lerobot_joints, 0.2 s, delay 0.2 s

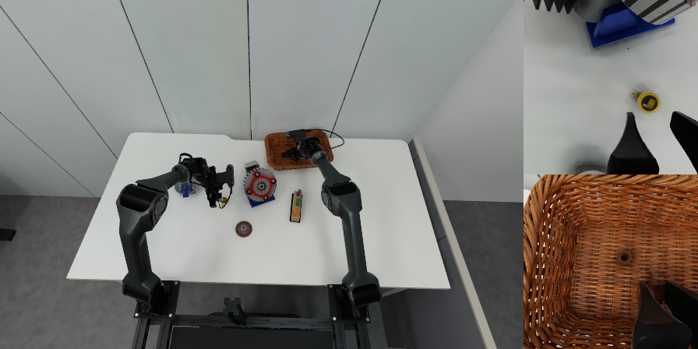R joints 14 145 -121 -7 42 4, 585 -171 49, 45 11 -89, 23 -97 0, 22. L joints -17 117 -73 -17 44 76, 372 145 70, 8 -23 -97, -99 -12 -5, 43. Camera -117 -13 1014, 52 -1 -85, 2 -100 2
{"right_j1.pos": 13.6, "right_j2.pos": 145.3, "right_j3.pos": -121.4, "right_j4.pos": -7.3, "right_j5.pos": 41.9, "right_j6.pos": 3.6, "right_grip.pos": 22, "left_j1.pos": -17.3, "left_j2.pos": 116.5, "left_j3.pos": -73.3, "left_j4.pos": -17.1, "left_j5.pos": 44.2, "left_j6.pos": 75.9, "left_grip.pos": 43}

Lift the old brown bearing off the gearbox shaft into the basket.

{"right_j1.pos": 13.5, "right_j2.pos": 146.2, "right_j3.pos": -120.9, "right_j4.pos": -8.5, "right_j5.pos": 37.9, "right_j6.pos": 4.5, "right_grip.pos": 0, "left_j1.pos": -17.2, "left_j2.pos": 119.4, "left_j3.pos": -73.8, "left_j4.pos": -20.6, "left_j5.pos": 44.9, "left_j6.pos": 78.4, "left_grip.pos": 43}
